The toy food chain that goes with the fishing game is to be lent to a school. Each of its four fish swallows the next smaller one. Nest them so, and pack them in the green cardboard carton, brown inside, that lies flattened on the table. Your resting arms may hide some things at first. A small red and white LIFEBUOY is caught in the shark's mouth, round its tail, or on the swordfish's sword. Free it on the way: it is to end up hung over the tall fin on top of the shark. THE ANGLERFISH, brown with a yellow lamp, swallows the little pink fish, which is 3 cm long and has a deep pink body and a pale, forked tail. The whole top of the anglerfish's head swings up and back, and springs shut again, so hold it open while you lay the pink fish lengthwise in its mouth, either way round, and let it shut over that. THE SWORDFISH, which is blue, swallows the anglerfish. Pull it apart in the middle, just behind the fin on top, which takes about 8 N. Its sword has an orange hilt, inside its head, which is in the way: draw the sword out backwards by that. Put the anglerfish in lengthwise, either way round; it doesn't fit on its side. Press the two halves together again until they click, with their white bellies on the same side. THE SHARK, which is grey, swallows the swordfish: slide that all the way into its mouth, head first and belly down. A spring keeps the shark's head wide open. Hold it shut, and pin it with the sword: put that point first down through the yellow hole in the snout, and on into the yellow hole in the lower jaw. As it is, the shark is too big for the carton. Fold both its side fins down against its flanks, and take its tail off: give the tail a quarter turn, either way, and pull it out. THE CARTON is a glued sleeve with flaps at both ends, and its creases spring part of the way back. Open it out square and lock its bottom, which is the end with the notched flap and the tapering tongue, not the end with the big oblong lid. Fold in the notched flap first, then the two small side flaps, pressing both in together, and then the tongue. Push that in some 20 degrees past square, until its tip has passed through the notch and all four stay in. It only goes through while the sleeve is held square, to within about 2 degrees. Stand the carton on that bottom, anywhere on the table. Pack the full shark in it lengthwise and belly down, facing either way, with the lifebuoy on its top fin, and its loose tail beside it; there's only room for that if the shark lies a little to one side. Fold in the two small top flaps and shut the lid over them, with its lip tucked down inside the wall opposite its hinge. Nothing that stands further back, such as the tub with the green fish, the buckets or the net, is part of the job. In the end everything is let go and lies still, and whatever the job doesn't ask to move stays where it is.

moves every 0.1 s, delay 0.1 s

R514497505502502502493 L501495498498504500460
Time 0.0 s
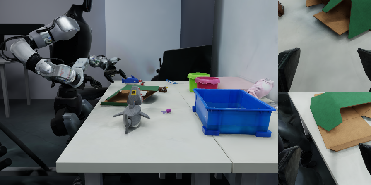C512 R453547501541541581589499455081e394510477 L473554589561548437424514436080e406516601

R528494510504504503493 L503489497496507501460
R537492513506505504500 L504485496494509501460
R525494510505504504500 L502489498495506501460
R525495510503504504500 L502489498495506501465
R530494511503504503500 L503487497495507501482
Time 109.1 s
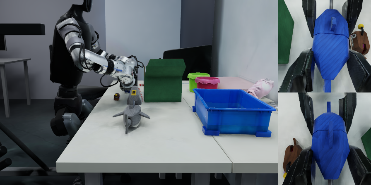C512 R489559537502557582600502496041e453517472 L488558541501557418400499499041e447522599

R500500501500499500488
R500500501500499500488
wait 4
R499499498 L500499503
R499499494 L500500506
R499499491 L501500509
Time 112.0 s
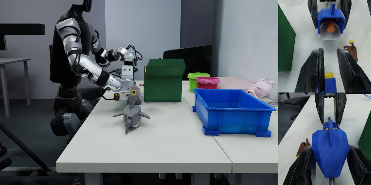C512 R487553528495521598600503505041e449522474 L487549537501561421400498497021e450520600

L500501493500501500500
L500502495
L500502495
L500503496
L500502496501500499500
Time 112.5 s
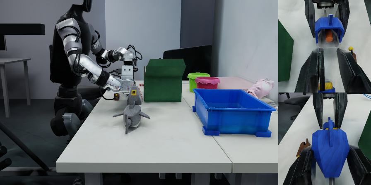C512 R487553528495521598600503505041e449522474 L486549533500560420400498499021e451521598

L500502497
L500501499
hold
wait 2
L500503497501498500500
L499505494
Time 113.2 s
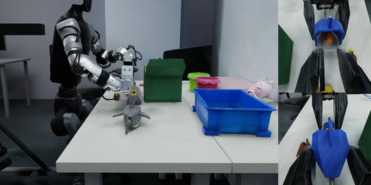C512 R487553528495521598600503505041e449522474 L486549532500560420400499499021e452521597

L499505491
L499505491
L500504493
L501505495
L501505495
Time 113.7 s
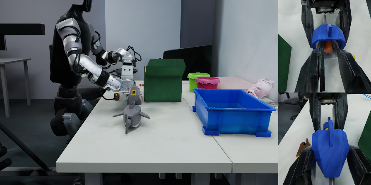C512 R487553528495521598600503505041e449522474 L486550528501560420400499498021e452523595

L501505494
L501504496500498501491
L500503496500499501492
L500503498500499501483
L500503500501499501487
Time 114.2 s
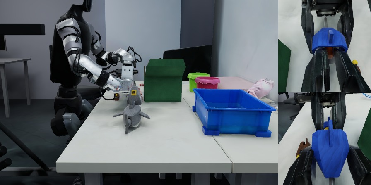C512 R487553528495521598600503504041e449522474 L486551526502560420400499497012e453523593

L500503501501499500491
L500500500500500500491
L500500500500500500491
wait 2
L500499506
L500497512
R501502493 L499492525
R501505485 L500489535
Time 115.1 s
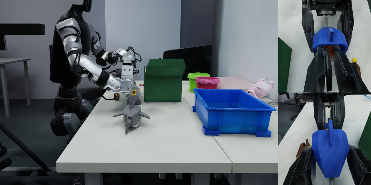C512 R487552529494520598600502505041e449522475 L486550528502560420400500498010e452523595

R502507480 L501490534
R504516468494505502490 L502491540
R504520461492506504490 L503493547504498501491
R501509478 L500490534
R501504490 L499490521496494498491
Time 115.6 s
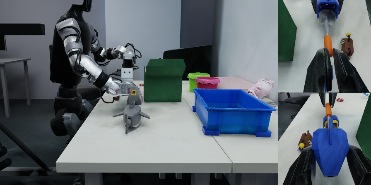C512 R487555521494521598600502505041e450522476 L486547544502562421400499496010e446518604

R501502495 L498496519495486497491
R501501498 L499498521494481496491
R501501498 L502496521494480494491
L503497522494480494491
Re503496497 L503498523494480495491
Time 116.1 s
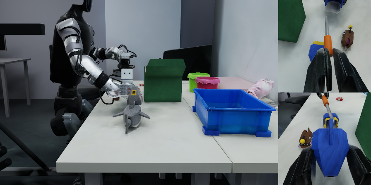C512 R487555520495521598600502505041e451522476 L484547552519557420403500477010e434517608

Re504495497 L504499524494480495491
L503500525495479495491
R499502500 L503501526495479496491
L503502526495480496491
L503504526495480496491
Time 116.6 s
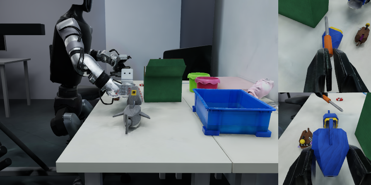C512 R487555520495521598600502505041e452521476 L485548563549548427416502445010e418518606

L502508528495479498491
L502509529496479498491
L501511529497479499491
L501513528497478499491
L501514528497478500491
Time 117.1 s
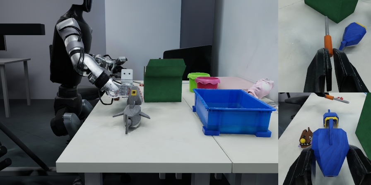C512 R487555520495521598600503505041e452521476 L486551573570541441435501424010e409519600

L501516528499479500491
L500518527499479501491
L499519525500479501491
L498519522500481502491
L498516517501486502491
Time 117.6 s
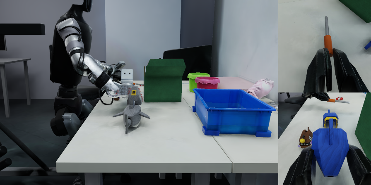C512 R487555519495521598600503505041e452521476 L488557585587538468466498406010e406522593

Re504496498 L497516510501493502491
Re504496498 L496515504501497501491
L495515502
R498501501 L495511499
L495510499
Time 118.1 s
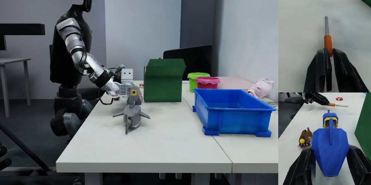C512 R487555519495521598600502505041e453520475 L489562588590538477476500403010e407524590

L495510498
L495511498
L494511498
L494511498
L494509498
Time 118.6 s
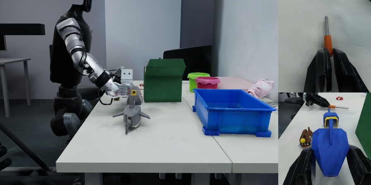C512 R487555519495521598600503505041e452520475 L489565589590538478476500403010e408525589

L495507498
L495505498
L495505498
L495504498
L495504498
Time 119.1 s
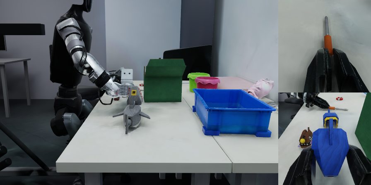C512 R487555519495521598600503505041e453520475 L489566589590538478476500403010e408526589

L496503498
L497502499
L497502499
L498502500
L499502500
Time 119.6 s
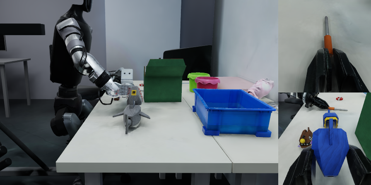C512 R487555519495521598600503505041e452520474 L488566588590538477476500403010e408525589

L499502500
L499502500
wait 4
R488502505497501500490 L499501500500500501514
R475504510494501500490 L499501500500500501513
R463506515491499502490 L500482500500500500509
R460506521492498502490 L502461500
R473504515495498501490 L493460483501513497500
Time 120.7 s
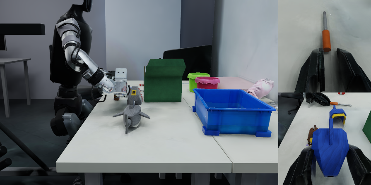C512 R480556521498529596600503501041e447516468 L486565588587542477475499403021e406524590

R486502509 L485469467501525497500
R496502504 L477480459503533498500
R497502501 L476481457504535498500
R497502501 L476483460506535498500
R497502501 L476485462506535499500
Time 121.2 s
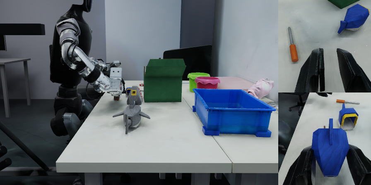C512 R476557524497531595600503502041e445514465 L477556575572545447440502420021e402516597

R498502501 L478488467507535501500
L479489469507535502500
L482492472508534503500
L483495473508533503500
L490501474507533505500
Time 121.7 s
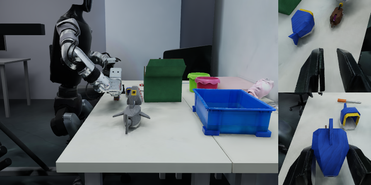C512 R475557524496532595600503503041e445514465 L468553563538554425409505458021e408512606

L496506474507533506500
L515517476500523506500
L530527479494514505500
L524521488494506504500
L509511497498503502500
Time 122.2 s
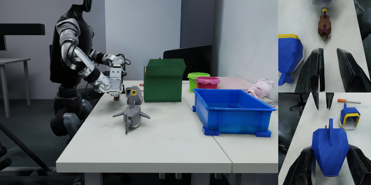C512 R475557524496532595600503503041e445514465 L473558551501557418400500499021e430520606

L500502502
L504497500
L505496499499500497500
L505495499499500497500
L504496499
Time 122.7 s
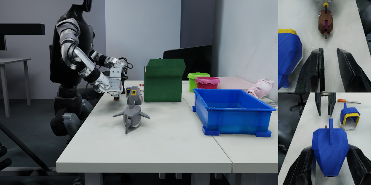C512 R475557524496532595600503503041e445514465 L473560551498557418400497501021e432521604

L504496500
L503497500
L502498500
hold
hold
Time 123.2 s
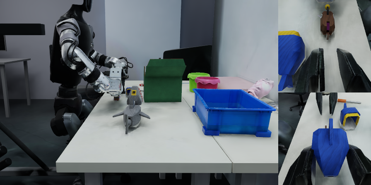C512 R475557524496532595600503503041e445514465 L474560551499557418400499501021e433521605

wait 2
L499506487
L499512475500499500500
L498517473
L497518479
L497513490502500501479
L497509497502500501479
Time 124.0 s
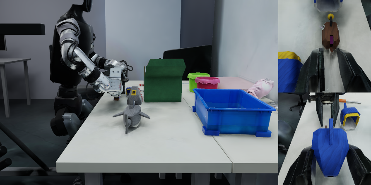C512 R475557524496532595600503503041e445514465 L474563542500555417400500500015e434525600

L498505500502500501491
L498505500
L498504500
L498504500
L498494506
L498484512
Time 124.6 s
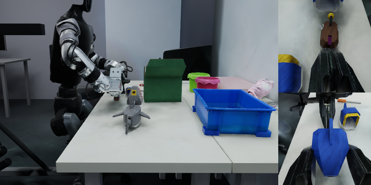C512 R475557524496532595600503503041e445514465 L474564541500556417400500500004e435525600

L500477508506499500497
L503472498509499499497
L503472492513499499497
L503476493516499500497
L500485496511499501497
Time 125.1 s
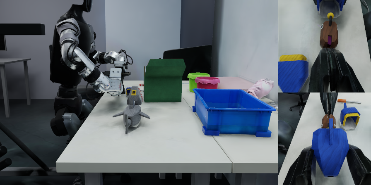C512 R475557524496532595600503503041e445514465 L475556543501565424400500498004e437522603

L498494499505499501497
L497500501
hold
L500498499
L501498499
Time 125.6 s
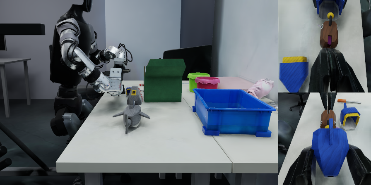C512 R475557524496532595600503503041e445514465 L475553542501573431400498497004e441522602

hold
hold
hold
L498499493499498500497
L496499487499494500497
L496500483500495500497
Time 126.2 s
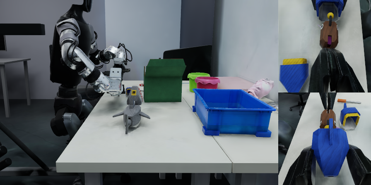C512 R475557524496532595600503503041e445514465 L475552541502572431400499496004e442522602

L498503485
L499504486
L498505487
L499506487
L499506487
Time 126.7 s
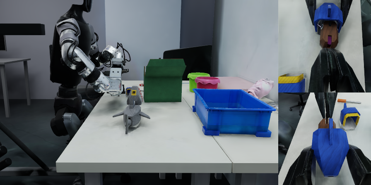C512 R475557524496532595600503503041e445514465 L474552534504572431400500494004e444525597

L499505492
L499504497
L500502499500499501514
L500502499500499501511
L500502499500499501507
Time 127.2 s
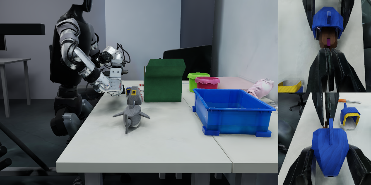C512 R475557524496532595600503503041e445514465 L474553531504572431400499494010e445526595

hold
hold
hold
L499493507
L498486514
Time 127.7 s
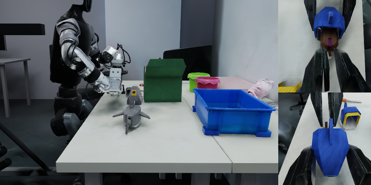C512 R475557524496532595600503503041e445514465 L474554531505572431400499492014e445526595

L507486523496502499540
L515492528492503499540
L518496523492503499532
L520495522491503498514
L519496523491503499505
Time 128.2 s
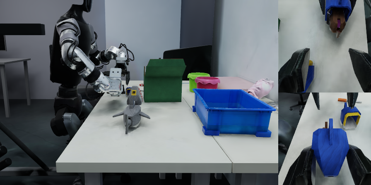C512 R475557524496532595600503503041e445514465 L478551541504569427400499494057e441523601

L518498525492502499500
L512497515494501499500
L510497513495501499500
L509497513496501500500
L510497514496501500500
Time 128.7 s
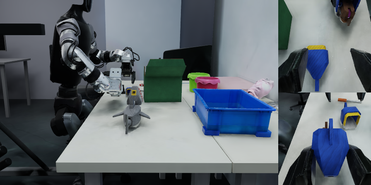C512 R475557524496532595600503503041e445514465 L484551548502562422400499497060e441522603

L509497511496501499500
L507497510496501499500
L507497509497500499500
L507496508497500499500
L507496508497500499500
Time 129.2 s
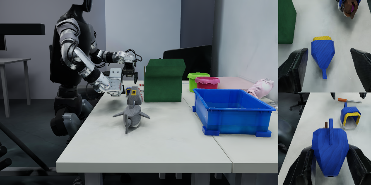C512 R475557524496532595600503503041e445514465 L487552553501559419400499498060e442521603

L507496508e505493505
L505496505e505493505
L502496502
L501496499
L502496501
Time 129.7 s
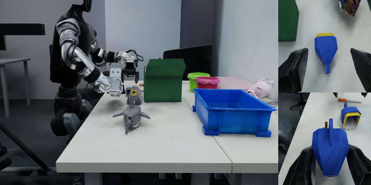C512 R475557524496532595600503503041e445514465 L488552555500557418400499499060e443520604

L502497501
L502497501
L502497501
L502498501
L501499501
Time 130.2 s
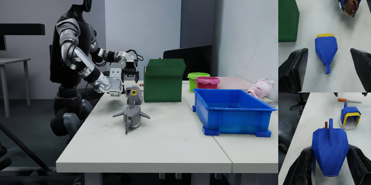C512 R475557524496532595600503503041e445514465 L488551555500557418400499499060e443519604

hold
hold
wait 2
L501514494500498500500
L501527488500495500500
L500535486500494501500
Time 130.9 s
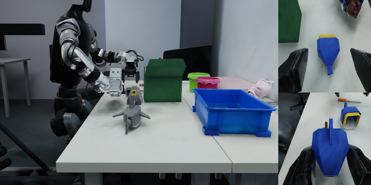C512 R475557524496532595600503503041e445514465 L489553554503556417400500496060e443520604

L498530489501496501500
L499522492
R507502505498500500490 L498518493
R514503510495500500490 L498516492
R519506513492501501490 L498511494501502500469
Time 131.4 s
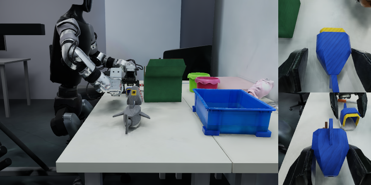C512 R477557525496532595600503503041e446514466 L489563550507556417400499491060e442524599

R517508512491500501490 L498506497501502500469
R510507508494499501490 L498503498501501500481
R507506505495500501490 L495497498502503500489
R506506502495500500490 L493493498504504500489
R507504504496500500490 L492490498504505501489
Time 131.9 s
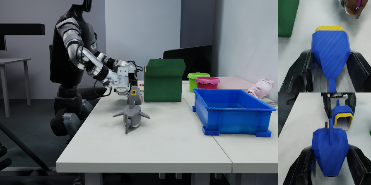C512 R482558529497539592600504502041e450514468 L489564549507556418400499491041e443525598

R505502504497499500490 L492492498503504501490
R505503502497500500490 L493493497503504501490
R505503501497500500490 L494493497502503501490
R504502502 L494494498502503501490
R504502502497499499490 L494494498502503500490
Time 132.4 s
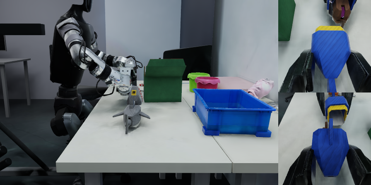C512 R485559531496542591600505502041e452515469 L488560550503561421400500496041e443523601

R504502502497499499490 L494494498502503500490
R503502501 L495496497
R502502500 L496498497
R502501499 L497500498
L497500498
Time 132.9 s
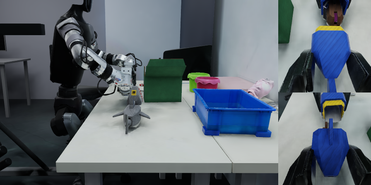C512 R485560532496544590600505502041e453514470 L487558550502562422400500498041e443522602

L498500498
L498501498
L498501499
hold
hold
